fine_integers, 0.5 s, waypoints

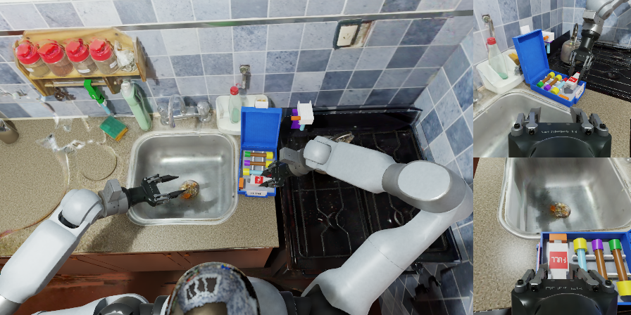R 441 -122 63, 6 56 -83, 99 -11 0, 34. L 388 152 196, 41 -77 -50, -88 -47 0, 52. Camera 21 -42 1143, 43 1 -90, -3 -100 -2
44059,-12164,6308,-19939,-17864,-6130,3382,38829,15177,19577,20125,-12106,11614,5155

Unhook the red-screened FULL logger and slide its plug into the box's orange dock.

44452,-11180,5320,-19880,-17905,-6183,0,38829,15186,19578,20129,-12087,11613,5158
